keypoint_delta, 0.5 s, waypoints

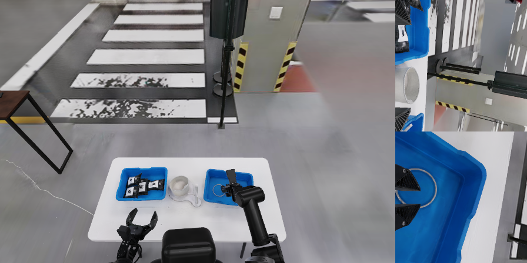R 164 1238 620, -16 81 56, 97 3 25, 22. L -280 1100 434, 22 14 96, 97 -16 -20, 108. Camera 1342, -1 75 66, 100 1 0

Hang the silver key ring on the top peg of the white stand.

R503552550513515482504513480
